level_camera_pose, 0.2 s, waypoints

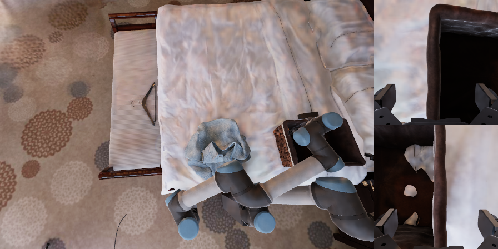R 1093 975 119, -10 90 43, 99 5 13, 85. L 674 979 248, 10 99 6, 99 -10 12, 85. Camera 1286, 0 96 29, 100 0 0
R773744280490590543599505513085 L668745312510599506599490512085

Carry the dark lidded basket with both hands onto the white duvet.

done
